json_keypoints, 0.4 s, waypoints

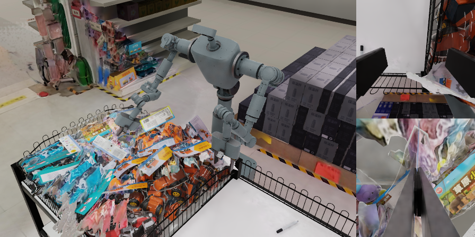R 546 -388 166, 35 -48 -81, 69 -45 57, 0. L 461 411 322, -1 1 -100, 2 -100 -1, 87. Camera 1531 1061 1458, -61 -56 -56, -67 74 0
{"right": {"points": [504.3, -331.1, 262.5, 539.6, -383.7, 160.1, 553.4, -392.7, 171.4]}, "left": {"points": [461.6, 410.1, 441.7, 461.9, 357.0, 321.4, 459.6, 464.4, 322.0]}}

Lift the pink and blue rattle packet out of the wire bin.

{"right": {"points": [493.8, -322.5, 317.2, 513.4, -380.1, 213.2, 529.8, -387.1, 222.1]}, "left": {"points": [462.0, 410.4, 441.7, 462.6, 357.3, 321.4, 460.2, 464.7, 322.0]}}
